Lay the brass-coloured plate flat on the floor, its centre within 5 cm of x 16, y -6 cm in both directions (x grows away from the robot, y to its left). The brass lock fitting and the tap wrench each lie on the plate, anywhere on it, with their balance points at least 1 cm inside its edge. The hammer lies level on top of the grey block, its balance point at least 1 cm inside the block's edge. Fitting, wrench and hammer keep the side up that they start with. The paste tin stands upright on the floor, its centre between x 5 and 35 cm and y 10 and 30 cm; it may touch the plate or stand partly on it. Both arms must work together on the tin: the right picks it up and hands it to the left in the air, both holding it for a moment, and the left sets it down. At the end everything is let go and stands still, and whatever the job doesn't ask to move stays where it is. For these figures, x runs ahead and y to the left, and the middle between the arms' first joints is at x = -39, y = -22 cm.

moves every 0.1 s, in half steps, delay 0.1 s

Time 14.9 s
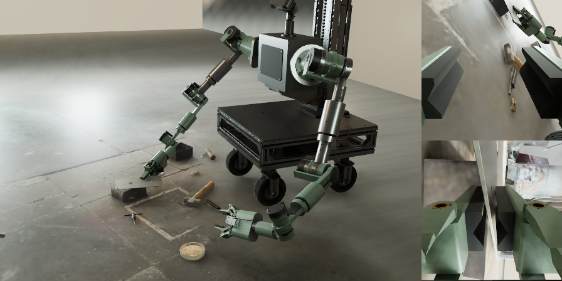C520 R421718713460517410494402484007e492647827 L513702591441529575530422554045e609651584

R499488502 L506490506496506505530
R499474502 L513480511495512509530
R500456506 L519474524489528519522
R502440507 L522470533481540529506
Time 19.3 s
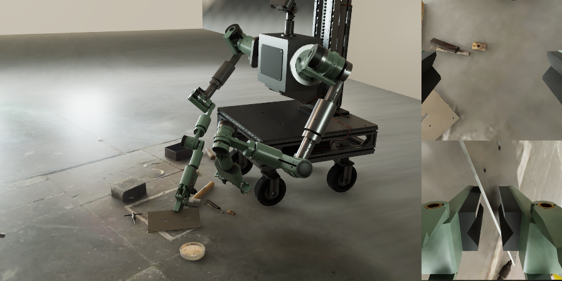C520 R468726646471562427477422442012e502644780 L530685622519575564582524448074e585645583

R502506511501500498520
R505496517501500498520e511514521
R507496528502500501516e519524537
R516500538
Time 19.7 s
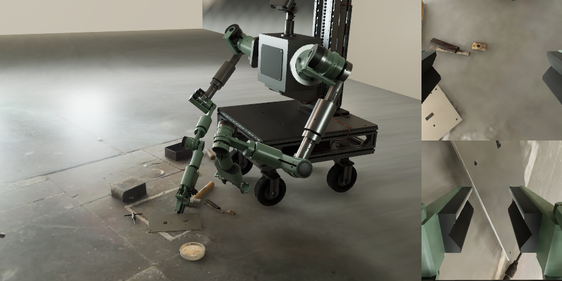C520 R470726649472563427477422442031e504646783 L530685622519575564582524448074e585645583

R512498536
R507500532
R504504518
R501504509
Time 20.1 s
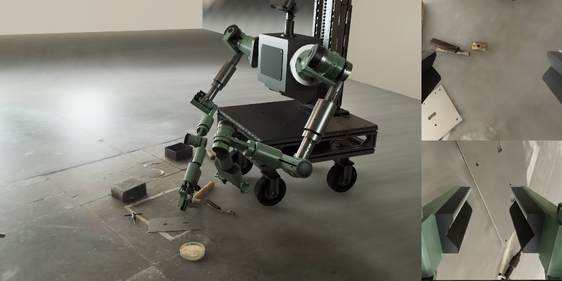C520 R472726655472563427477422442031e505649790 L530685622519575564582524448074e585645583

hold
R499504502
R499504502
hold
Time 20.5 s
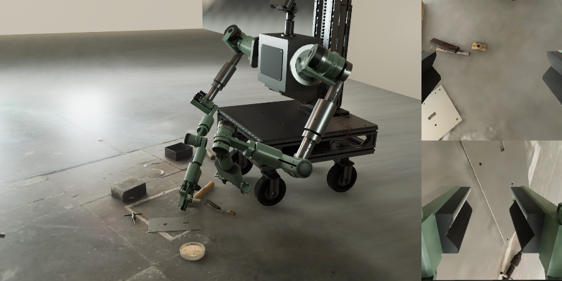C520 R472726655472563428477422441031e505649791 L530685622519575564582524448074e585645583

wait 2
R502486507
R505470515
R514446537508484507500
R521428559519472513500
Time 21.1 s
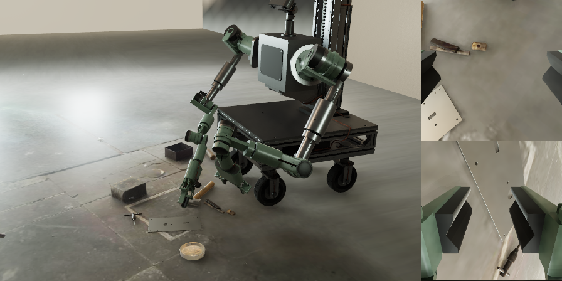C520 R475720659474565428481424438031e501648796 L530685622519575564582524448074e585645583

R523438566527458520505
R520454567531446526505
R519472564535444526508
R516482557535444526506
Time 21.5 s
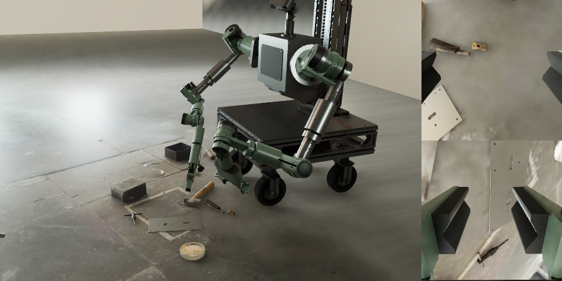C520 R480710673487577438521441422035e484640803 L530685622519575564582524448074e585645583

R518494551533444525509e465468485
R516502550535444528507e487482478
R517510547533448525510
R518516543533446525507
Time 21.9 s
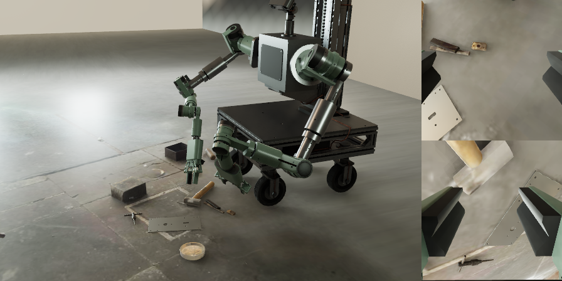C520 R483710684493588454559466427044e476633800 L530685622519575564582524448074e585645583

R512520532529454521505e507494464
R510524525524462517500e525516471
R509524516514478509500
R504522508507488505500
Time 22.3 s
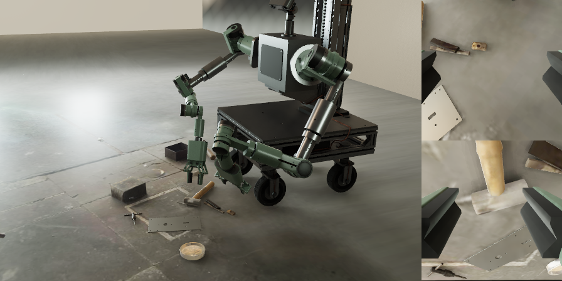C520 R486715691492595470584490447048e476631793 L530685622519575564582524448074e585645583

R501512503503494503500e518516496
Re517516500
hold
hold
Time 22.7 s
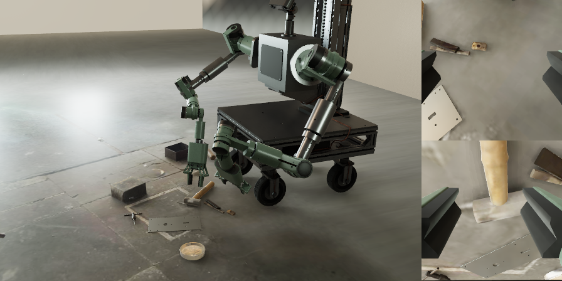C520 R486717691491595471585492449048e478633793 L530685622519575564582524448074e585645583

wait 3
R503514497496496501500
R507526492490494503500
R508542490486492503500e540544536
R509556488484490503500e548548539
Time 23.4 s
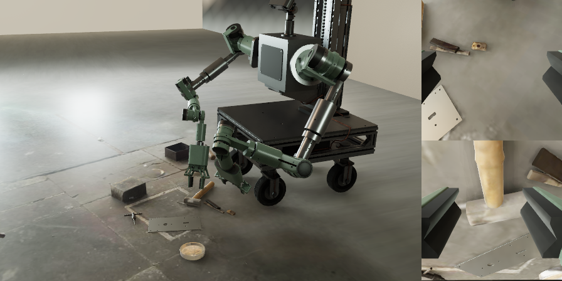C520 R487720689491593466588491453048e480635794 L530685622519575564582524448074e585645583

R505550491492496499500
R499540496
R498524495
R501516496
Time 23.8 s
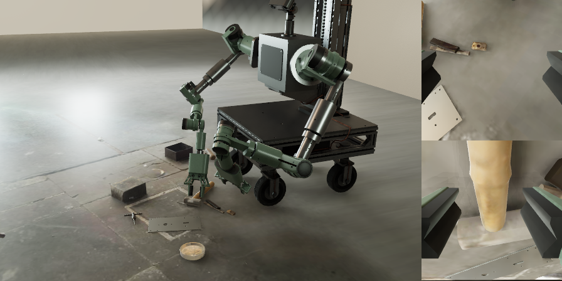C520 R487730687491592461589489456048e486641798 L530685622519575564582524448074e585645583

R501508498500500500460e512508502
R502502501500500500460e509506503
R500500500500500500463
R500498500500500500474
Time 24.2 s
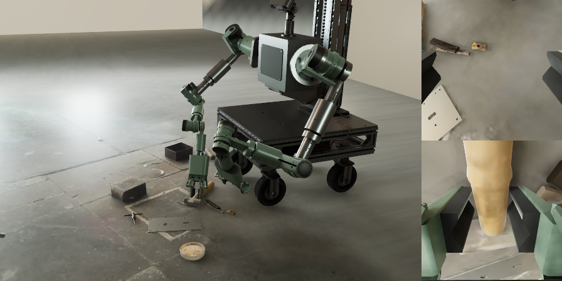C520 R487731687491591460589489456027e488642798 L530685622519575564582524448074e585645583

R500500500500500500474
R500500500500500500474
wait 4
R497484501
R497468503
R481438506500504500490
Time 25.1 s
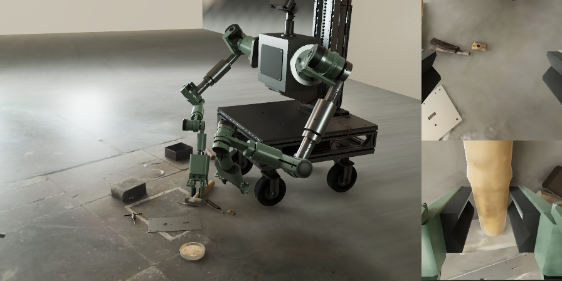C520 R488729688492592461589490456027e486641798 L530685622519575564582524448074e585645583

R466410507499508502490
R438412512499514502490 L500508513496502501500
R415422516500518500490 L500516523491504501500
R400438519500520500490 L499536549482506504500
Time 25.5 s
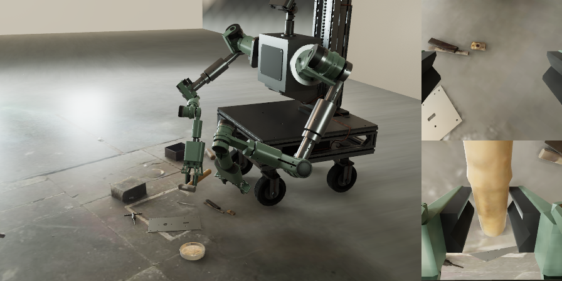C520 R476711691488592463585490448027e479635800 L530686624520577561581523445074e585647586

R391452518500522500490 L500554570472508507500
R387466518500524500490 L501566585468512507490
R384476520498526499490 L500572594465512509490
R384488522500526500490 L501574592465512509485
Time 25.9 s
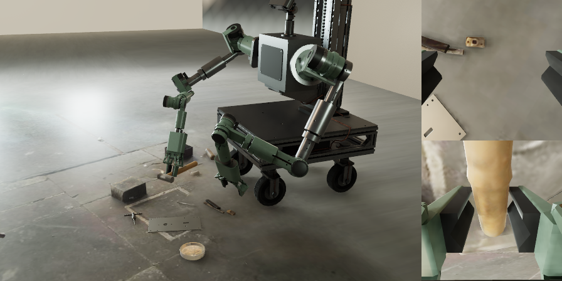C520 R452703695482592465574490433027e472630802 L529700641519590539576512436065e584650597

R382496519499526502490 L502574588466512507493
R385506518499524502490 L501566573473508505500
R387514518500524500490 L502558560479508505500
R396522517500522500490 L502542537488506504500
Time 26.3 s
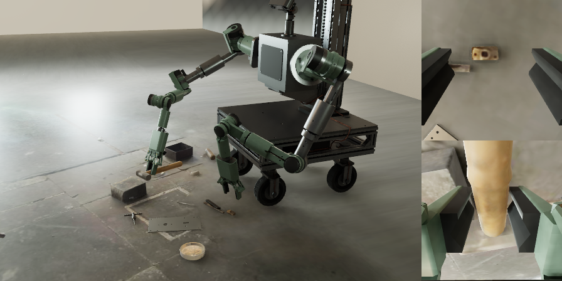C520 R426705700475592470560490420027e469626801 L529714657516597517571501429058e583653609

R408526513500520500490 L501528515e497498497
R429530508498516499490 L501514504e493494485
R442534507498512499490
R462534505500508500490
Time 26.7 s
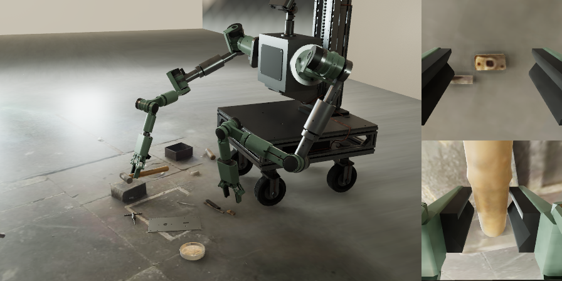C520 R410712703471592473549490414027e469624796 L530718659516598515570500428058e583653611

R476532502500506500490
R490522498
R496514499 Le491494484
R499506496500500500518 Le491494484
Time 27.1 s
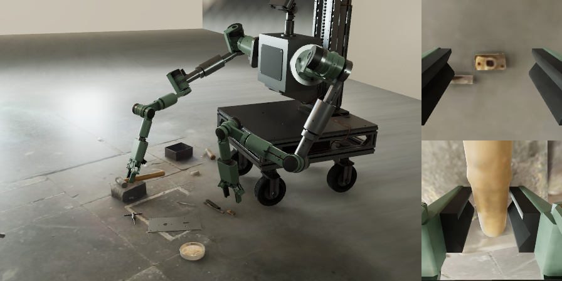C520 R406716703470592474548490413027e470624792 L530718659516597515570500429058e582653610

R500500500500500500518
R500500500500500500517
R501500496500500500506
R501500496
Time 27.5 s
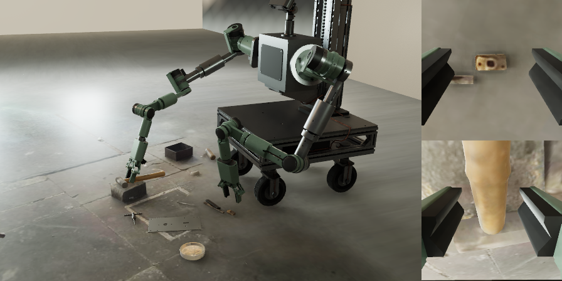C520 R406716703471592474547490412044e470624792 L530718659516598515570500429058e582652609

hold
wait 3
R501486503 L498514499497500501500
R504472506 L494528498497502503500
R512444519 L495544496497502503500
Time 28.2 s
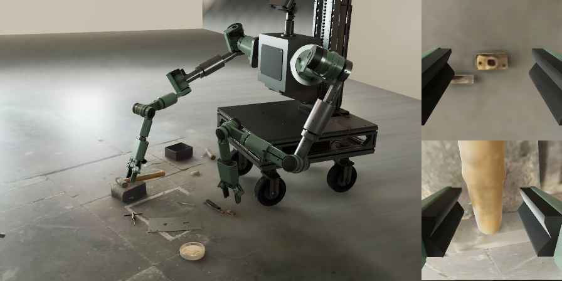C520 R407713703471592473548490413044e468623795 L529721659515598514570500428058e582652609

R518422532 L495558496494502504500
R522416546500498500518 L500552500
R525416554500500500518 L504542501e500498489
R524430556500500500527 L502526501e497496486
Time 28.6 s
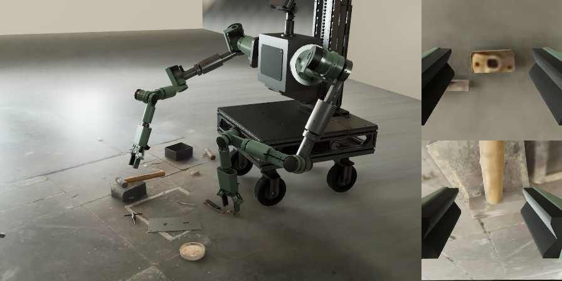C520 R412695711471592473548490413059e465621807 L529732659513598512569500427058e583653609

R523440553499498502517e501508556 L503516499
R515462540499500502511e509514535 L500508500500500500460
R511480523 L500502500500500500460
R504492512 L500500500500500500460
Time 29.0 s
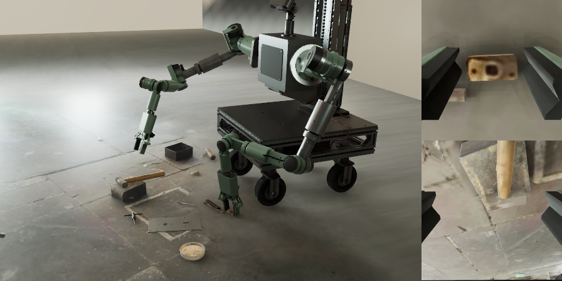C520 R416686720470592473548490413075e464622816 L529734659513598512569499428039e583652608

R501498504 L500500500500500500462
L500500500500500500462
L500500500500500500462
hold
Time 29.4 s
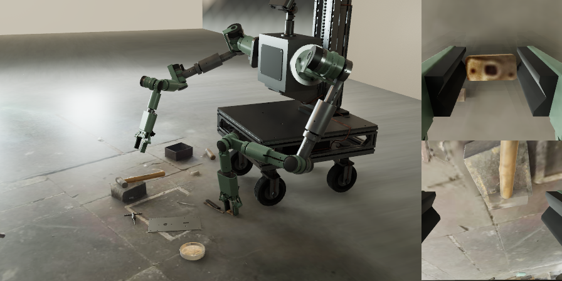C520 R416686720470591473548490413075e464622817 L529734659513598512569499428039e582652607

L498484499
L496468499
L469446485
L446430472
L419444460
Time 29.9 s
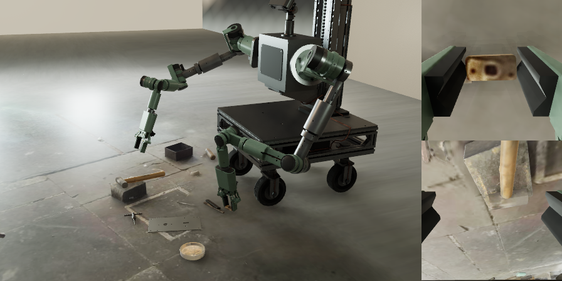C520 R416686720470591473548490413075e464622817 L523723656513598511569499428039e576649606

L401462451
L395484449500498500490
L395500449
L404514452
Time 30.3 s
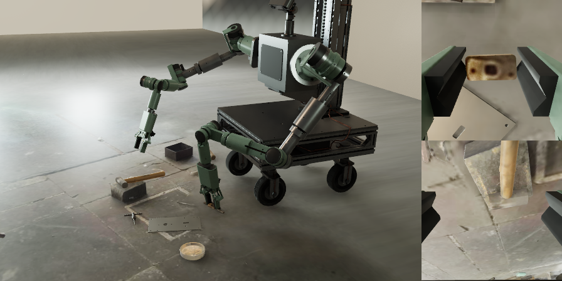C520 R416686720470591473548490413075e464622817 L502720645514598511569499428039e562641604

L415524458499496502490
L434532470
L451540476
L467538486
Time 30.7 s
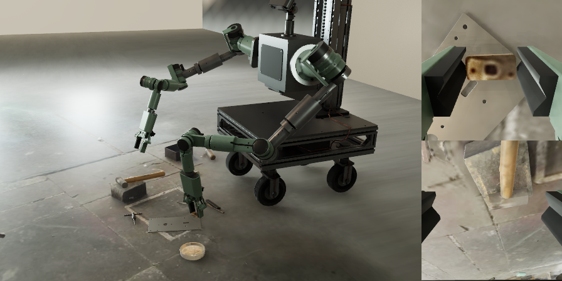C520 R416686720470591473548490413075e464622817 L488727638513598512570499429039e552635606

L481534493
L492524499
L496514499
L500506500500500500518e493492495
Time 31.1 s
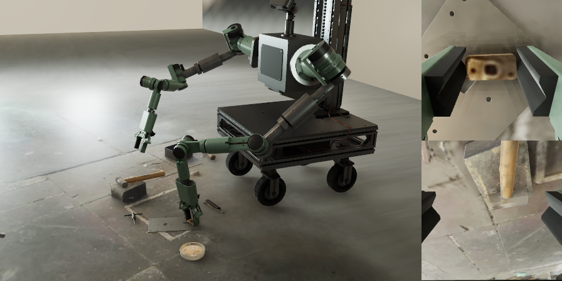C520 R416686720470591473548490413075e464622817 L486733637513598512570499429039e548633609

L500502500500500500518e496494494
L498500499500500500517
L500500500500500500508
hold
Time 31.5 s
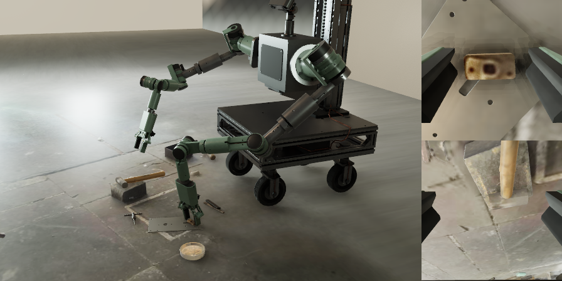C520 R416686720470591473548490413075e464622817 L486733637513598512570499429054e548632609

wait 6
L497484501497500503500
L495468502494500506500
L482458504479502522500
L469452504465502538500
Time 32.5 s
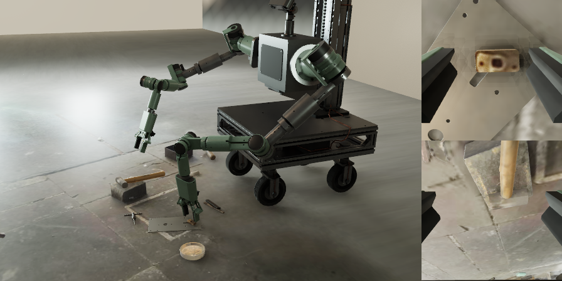C520 R416686720470591473548490413075e464622817 L482726637504600503571500429054e551634608

L461458509459506547500
L454466511456506552500
L447472512455510554500
L441472517455516554500
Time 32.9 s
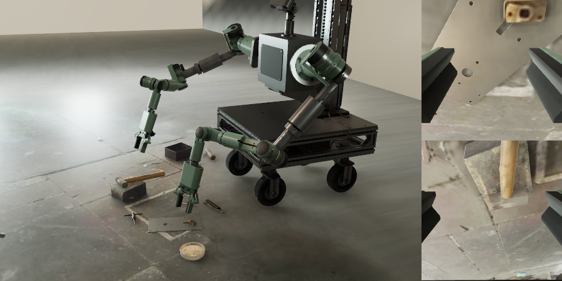C520 R416686720470591473548490413075e464622817 L472718639466590472567502426054e558640610

L430476522457528553500e506506525
L421480524459536549500e497500514
L411486529470550536495
L404490531479562522495
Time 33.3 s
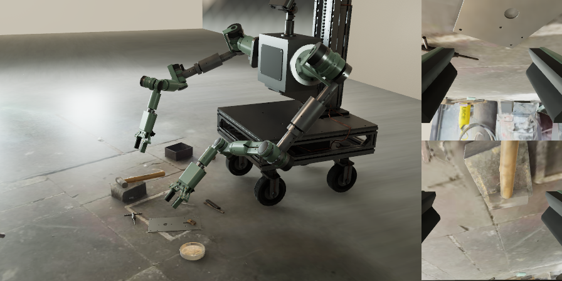C520 R416686720470591473548490413075e464622817 L458715644434565464549501413054e559641613

L411500527492564504494
L419506524500566487500
L436508517507552481500
L451510506508538479500
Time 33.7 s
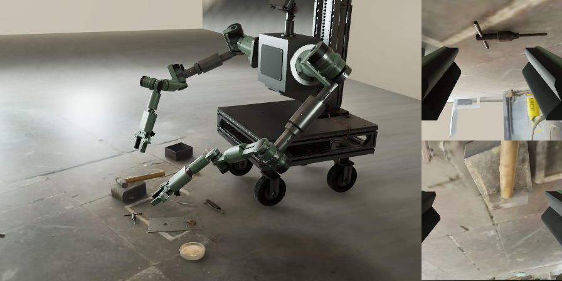C520 R416686720470591473548490413075e464622817 L438716650425566500499498400049e552632599

L468512507505526485500
L478510507505514491500
L489508500501506496500
hold
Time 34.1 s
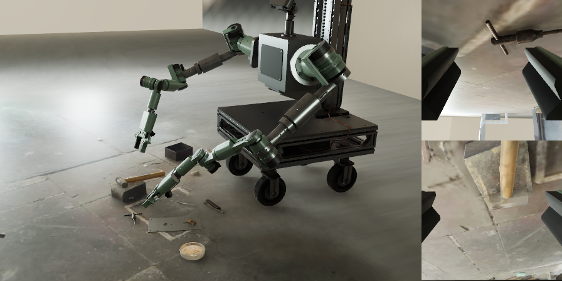C520 R416686720470591473548490413075e464622817 L434718652431571512485502401049e545624596

hold
hold
L492510505500494500490
L483522506500490500490
L472536511499488502480
